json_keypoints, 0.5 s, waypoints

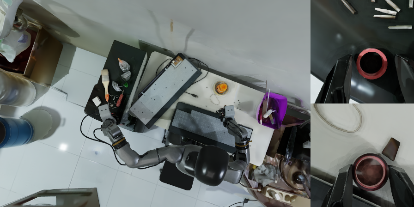R 301 -86 13, 53 25 -81, 43 -90 0, 33. L 50 497 152, 35 28 -89, 63 -78 0, 39. Camera 75 248 1243, 10 5 -99, 35 -94 -1
{"right": {"points": [237.8, -116.2, 110.2, 289.6, -61.7, 13.0, 312.4, -109.5, 12.8]}, "left": {"points": [7.7, 463.9, 259.2, 68.6, 474.3, 152.2, 31.3, 520.6, 151.9]}}

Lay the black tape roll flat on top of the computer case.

{"right": {"points": [241.3, -114.2, 162.9, 292.5, -56.1, 70.7, 302.1, -73.3, 67.3]}, "left": {"points": [-2.5, 436.3, 299.6, 74.6, 439.0, 202.9, 45.1, 491.6, 199.7]}}
